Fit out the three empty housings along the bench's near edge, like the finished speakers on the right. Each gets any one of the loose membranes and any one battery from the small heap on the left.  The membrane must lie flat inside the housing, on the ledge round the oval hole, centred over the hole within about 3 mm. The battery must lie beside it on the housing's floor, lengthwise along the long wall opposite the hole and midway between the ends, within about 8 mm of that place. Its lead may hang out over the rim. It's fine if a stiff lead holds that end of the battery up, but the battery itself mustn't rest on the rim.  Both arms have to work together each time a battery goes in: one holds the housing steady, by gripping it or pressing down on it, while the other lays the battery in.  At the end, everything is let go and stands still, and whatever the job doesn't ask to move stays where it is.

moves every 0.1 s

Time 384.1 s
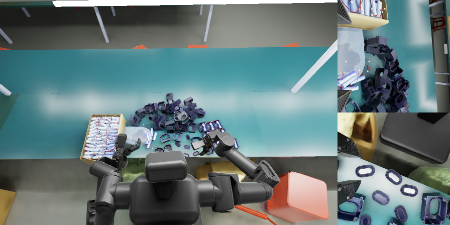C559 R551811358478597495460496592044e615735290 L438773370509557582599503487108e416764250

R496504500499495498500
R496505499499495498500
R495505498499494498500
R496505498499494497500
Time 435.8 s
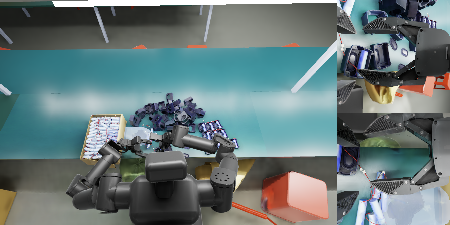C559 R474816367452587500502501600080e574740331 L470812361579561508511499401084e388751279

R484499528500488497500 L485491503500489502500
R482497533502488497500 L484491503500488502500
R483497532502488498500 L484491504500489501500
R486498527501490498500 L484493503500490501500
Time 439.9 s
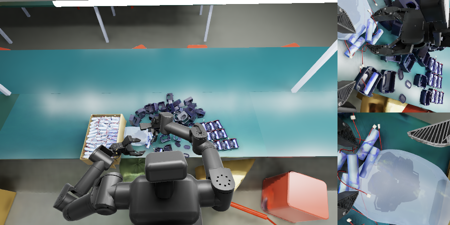C559 R462825391466593490472500596080e541731340 L455806365568565535546499411085e382744266

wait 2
R500499500
R500499500500500500476
R500499500500500500476
R501499501500501500481
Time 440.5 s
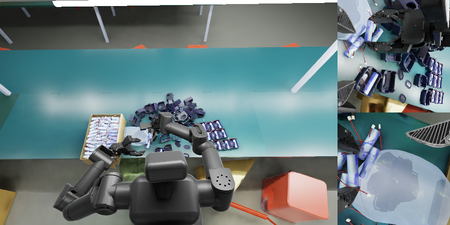C559 R462824391465593490472500596065e541731340 L455806365568565535546499411085e382744266

R501500501500501499491
R501500500500500499491
R501500501500500500492
R501486500
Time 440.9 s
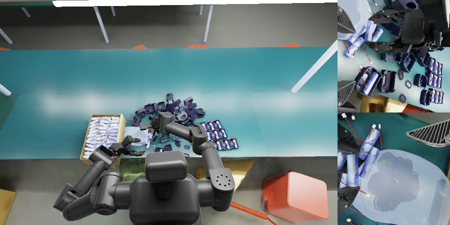C559 R462824391466594490473500596065e543731340 L455806365568565535546499411085e382744266

R502472499
R511472493 L511501498501502499500
R521480485 L522503496501503498500
R526488483500499500490 L526505494500504498500
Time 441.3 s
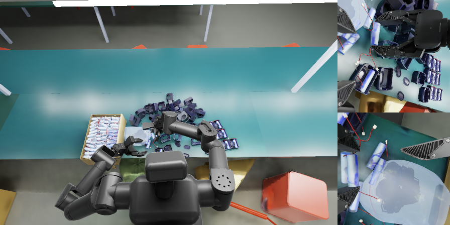C559 R469816387466594490473500596065e555728342 L460807365569564534544500410085e384746266

R524492483 L530504494501504497500
R525496482 L535505494501505497500
R528499480500499500490 L538506493501506497500
R517500485 L524504496500504498500
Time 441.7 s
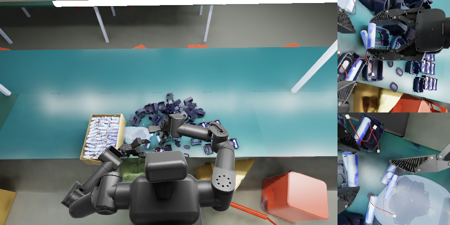C559 R480815380467594491472500596065e569728341 L472808362574560530537500407085e388750269

R517500485 L524505495500503498500
R524500481 L530508495501504498500
R531502479499499500490e533505486 L537508493501505497500
R527503479e529505486 L527509497500503498500
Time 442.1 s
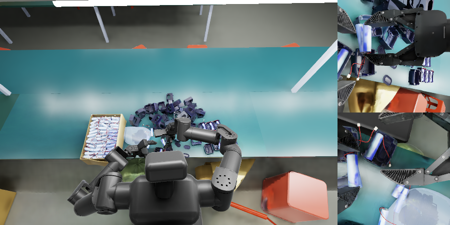C559 R489815373467594490471500596065e579728337 L484810361577558527532500405085e392755271

R522503481 L518509500
R517501486 L511509502
R514500488500499500490 L509507501
R511501490 L507506501
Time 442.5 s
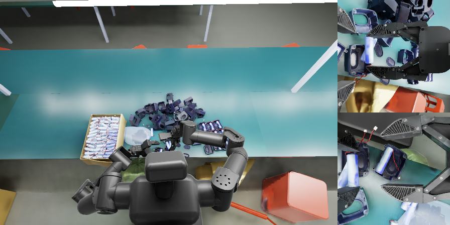C559 R497815368467594490471500596065e587728333 L488812361578557526532500405085e396757273

R506500494 L505505500
R504502495 L502504499
R503503495 L501503499
R503505495 L501502499
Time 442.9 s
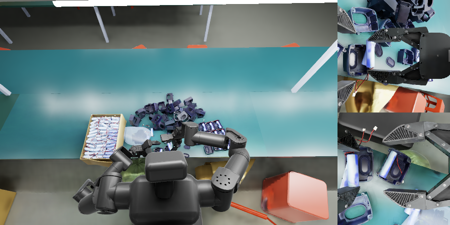C559 R499817367467594490470500596065e589728332 L489813361578557526532500405085e396758273

R503504495 L501502499
R503503495 L501502499
R503503496
R503504496
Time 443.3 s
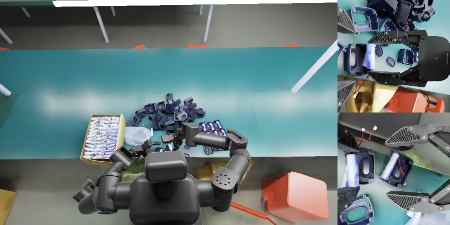C559 R500817366467594490470499595065e590728331 L489813361578557526532500405085e396758273

R502503496
R501503496
R501503496
R501503496
R501503496
R501503496
R501502496
R501502496
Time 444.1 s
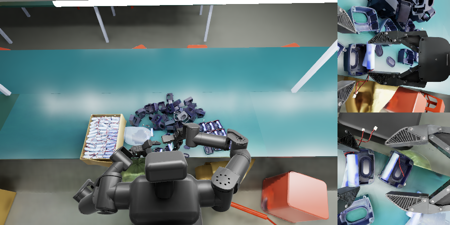C559 R500818366466594490470499595065e591729331 L489813361578558526532500405085e396758273

R502502497
hold
R498496505
R497496505
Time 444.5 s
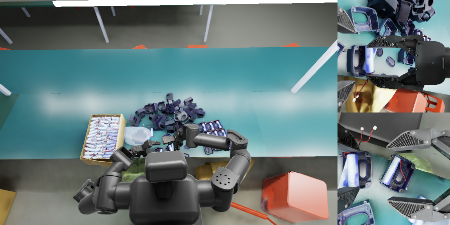C559 R501819364467594489470501595065e591729330 L489813361578558526532500405085e396758273

R498497504
R498498502
R499498501
R499499501
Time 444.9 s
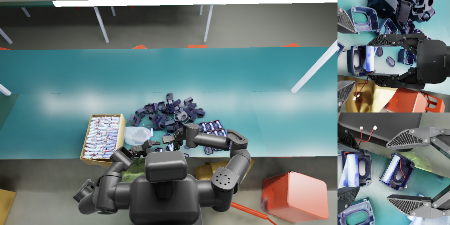C559 R501818365467594489470500595065e591729330 L489813361578558526532500405085e396758273

hold
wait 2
R499496501
R499493502
R499488505
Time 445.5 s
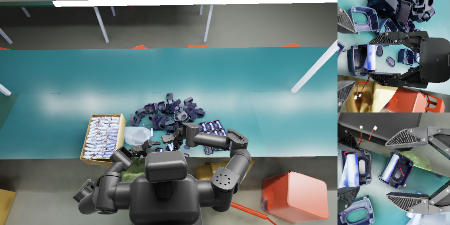C559 R501817366467594490470500595065e591728331 L489813361578558526532500405085e396758273

R499485506
R498483509
R497482510
R497482510
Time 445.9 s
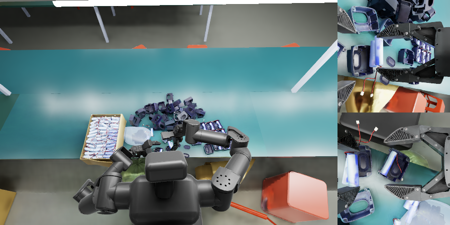C559 R500810369467594489470500595065e590725333 L489813361578558526532500405085e396758273

R498483509
R499487506
R498489504
R499494501
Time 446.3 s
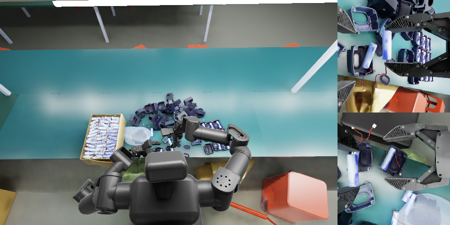C559 R499805372467594490470500595065e590723334 L489813361578558526532500405085e397758273

R499498500
hold
R500500498
R500500498
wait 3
R515502498 L510491501
R530504498500501499490 L521481501501500498500
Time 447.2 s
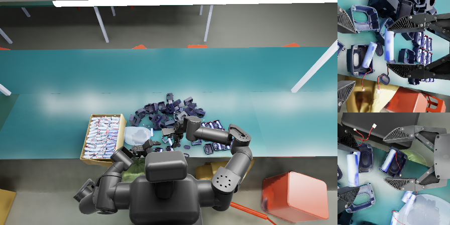C559 R502804371467594490470500595065e592722333 L492812361577558526532499405085e397758274

R525505500 L518481502502501497500
R523505497499501500490 L520490501
R530504496499501500490 L529492501501500498500
R541507498499503499490 L538488500502500496500
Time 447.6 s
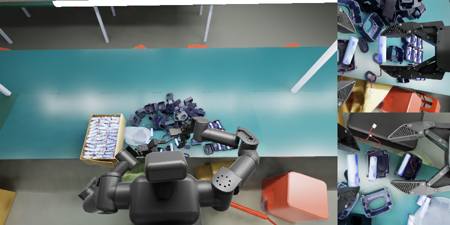C559 R514806371467594490472500596065e600720328 L502808362579555527533500405085e402761276

R523505498 L522493500
R524505498 L522495501
R530505497500501500490 L529497502501500498500
R541507497500503499490e522498476 L537496500501500497500
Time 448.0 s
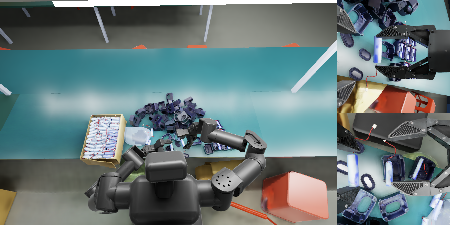C559 R525807370467594491474500596065e607718322 L513807362580553528533500406085e409765278

R524505497e513501484 L521499500
R523504497 L522499501501500498500
R530504498500501500490 L528501503
R541506499500503499490 L537500499500500498500
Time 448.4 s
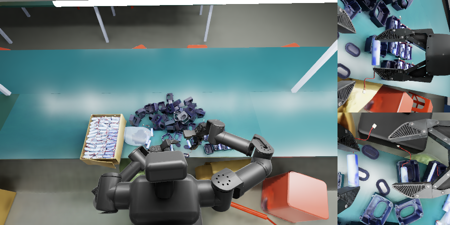C559 R536808369467594491475500597065e612717315 L523807362581551529534500406085e416767279

R525504499 L522499500
R525505499500502500490 L522501500501500498500
R531505498500502500490 L528502503
R542507498499504499490 L537501500501500497500
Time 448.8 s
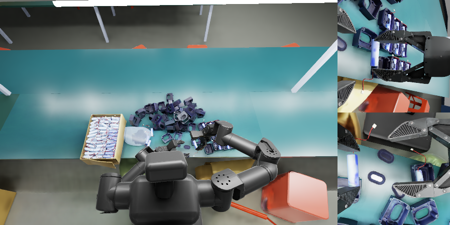C559 R547809369466594492477500597065e617714309 L535807362582548530534500406085e423769282

R525505498 L522500501
R526505497 L521503500e508500511
R531505496500501500490 L528503502501500498500e513500515
R542507497499503499490 L536501500501501497500
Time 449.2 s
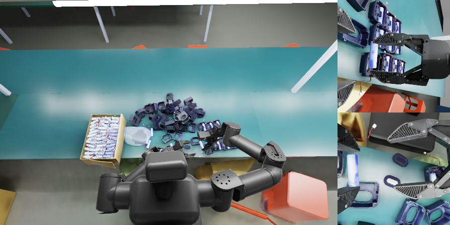C559 R558811368466594493479500598065e620712304 L545809362584546531535500406085e429770285

R526505497 L521502500
R523505498e504501490 L519502501
R524505497500501500490e504501489 L521504504501499499500e510498513
R528506498 L523502501e509498515
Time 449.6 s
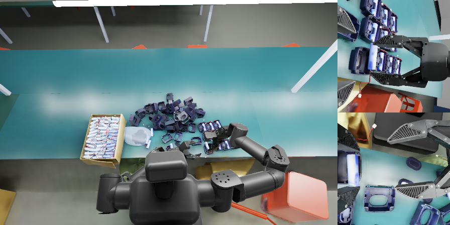C559 R568812368466594493480501598065e622712301 L554810362584544532536499407085e436770288

R522505498 L517503502501501499500
R517503499500502500490 L515501501
R513506499 L511503502
R508508499 L508503503e500497513
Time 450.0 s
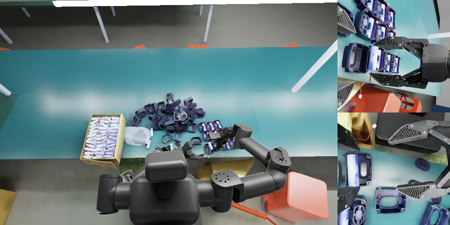C559 R574814368466594494482500598065e622711299 L560811363585543531535499406085e439770291

R506508498 L506503503e497496515
R504508498 L504503503
R504507498 L504503502
R503507498 L505502502
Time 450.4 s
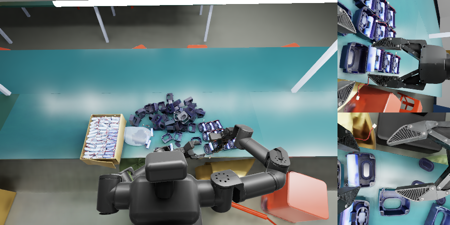C559 R575816368466594494482500598065e622712299 L562813363585543531535499406085e439769295

R504507498 L506502502e500497511
R503506498 L504501502e497496512
R502504498
R500502499
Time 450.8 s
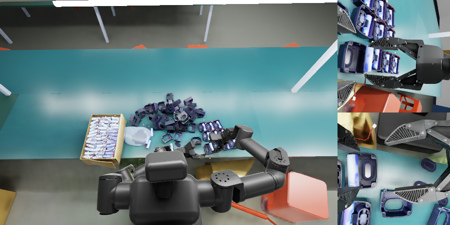C559 R576817367466594494482500598065e622712299 L564813364585543531535499406085e439768298

R501502499
R501502499
R501502499
hold
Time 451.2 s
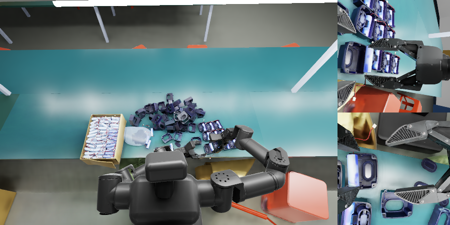C559 R576818367466594493482501598065e622712299 L563813364585543531535499406085e440768298

hold
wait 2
R500500500500501500490 L507505503500500500468
R500501499 L514509505500499500468
L513506503500500500475
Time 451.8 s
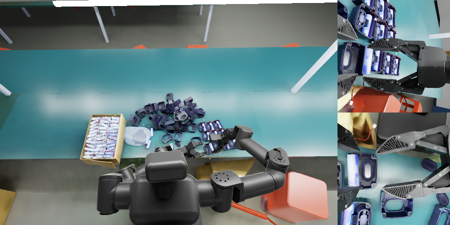C559 R576818367466594494483500599065e622712299 L566815365585543532535499406059e443767299

R500500499500502500490 L510505502500500500491e507495511
R500500500 L509505504e506494513
L510504503
R501501500500502500490 L508502502
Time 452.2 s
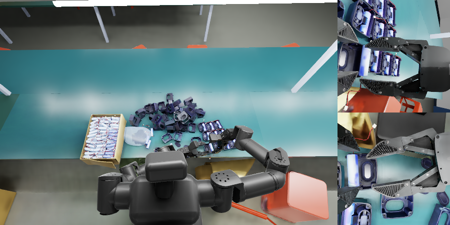C559 R576818367466594494484500599065e622712299 L569818366584543532536499407054e445766303

L504504500
R500501500500502500490 L502505500e500497508
L502505499e499496509
L500505500
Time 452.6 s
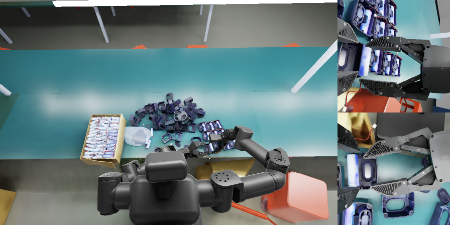C559 R576818367466594495486501599065e622712299 L570819366585543532536499407054e446765305

L500506500
L500505500
L500505499
L499504498e499498504
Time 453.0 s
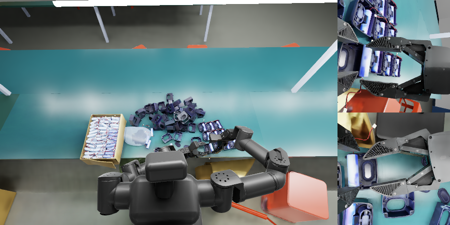C559 R576818367466594495486501599065e622712299 L571820367585542532536499407054e446765305

L499504498e498498504
L499504498
L499504499
L499504499
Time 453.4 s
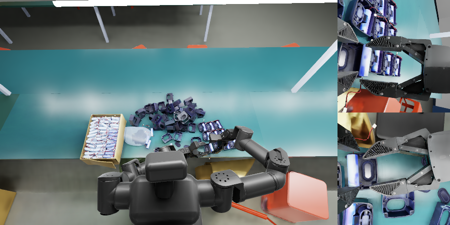C559 R576819367466594495487500599065e622712299 L571820367585542532535500406054e446764306

L499504499
L499504499
L499504499
L498504499
L498504499
L498503499
L498504499
R500502500 L498504499
R500504500 L498503499
R500504500 L498503499
R499504499 L499503499
R499504499 L499503499
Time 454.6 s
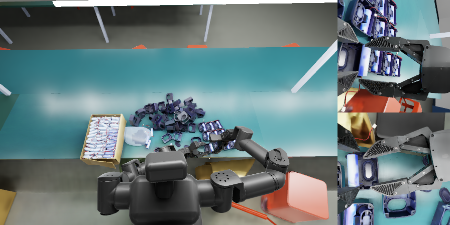C559 R576820367466594495487500599065e622713299 L571820367585542532536499407054e446764306

R499504499 L499503499e497496508
R499504500 L499503499e496496509
R499504500 L499503499
R499503500500500500515 L499503499
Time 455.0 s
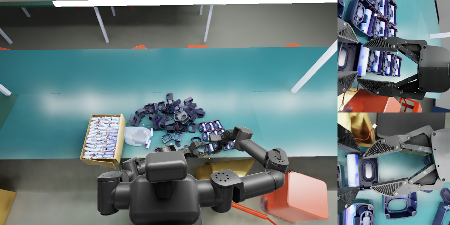C559 R576821367466594495487500599065e622713299 L571820367585542532536499407054e446763308

R499502499500500500515 L499503499
R499501499499500500513 L498503499
R499501499499500500506 L498503499
L499503499
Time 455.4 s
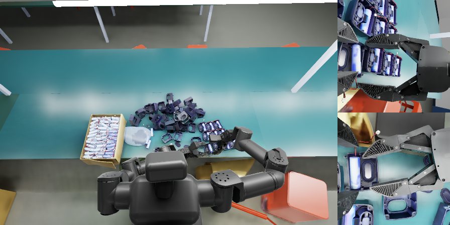C559 R576821367466594495487501599079e622713299 L571820367585542532536499407054e445763308

L499503499
L499503499
L499503499
L499503499
L499503499
L499503499
L499503499
L499503499
L499503499
L499503499
L499503499
L499503499
L499503499
L499503499
L499503499
L499503499
L499503499
L499503499
R497489500503493498500 L491490497
R495478500506486496500 L483477495
R490480502507486496460 L475473497500501500532
